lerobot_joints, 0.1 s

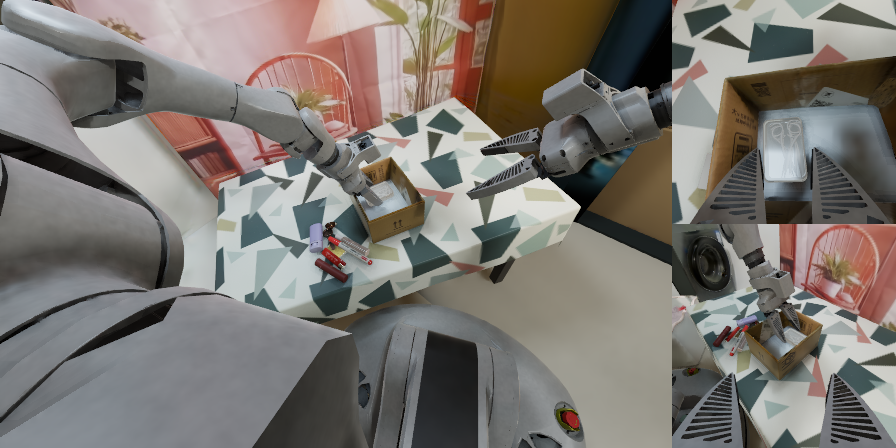R joints -10 -57 -42 -113 36 -41 54, 495 -9 211, 11 76 -64, 99 -14 0, 118. L joints -60 57 146 -103 -75 23 -4, 557 251 43, 37 -24 -90, -79 -59 -17, 65. Base. Head 25 54. Camera 29 48 643, 52 36 -78, 32 -92 -22
{"right_j1.pos": -10.0, "right_j2.pos": -56.6, "right_j3.pos": -41.6, "right_j4.pos": -113.1, "right_j5.pos": 35.9, "right_j6.pos": -40.6, "right_j7.pos": 53.9, "right_grip.pos": 99, "left_j1.pos": -59.5, "left_j2.pos": 57.1, "left_j3.pos": 146.4, "left_j4.pos": -102.8, "left_j5.pos": -74.5, "left_j6.pos": 22.8, "left_j7.pos": -4.3, "left_grip.pos": 54, "forward.pos": 0.0, "left.pos": 0.0, "turn_left.pos": 0.0, "pan.pos": 25.0, "tilt.pos": 53.8}

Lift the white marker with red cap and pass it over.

{"right_j1.pos": -10.0, "right_j2.pos": -56.6, "right_j3.pos": -41.6, "right_j4.pos": -113.1, "right_j5.pos": 35.9, "right_j6.pos": -40.6, "right_j7.pos": 53.9, "right_grip.pos": 99, "left_j1.pos": -60.8, "left_j2.pos": 57.6, "left_j3.pos": 146.4, "left_j4.pos": -103.6, "left_j5.pos": -74.4, "left_j6.pos": 23.2, "left_j7.pos": -4.7, "left_grip.pos": 53, "forward.pos": 0.0, "left.pos": 0.0, "turn_left.pos": 0.0, "pan.pos": 25.0, "tilt.pos": 53.8}
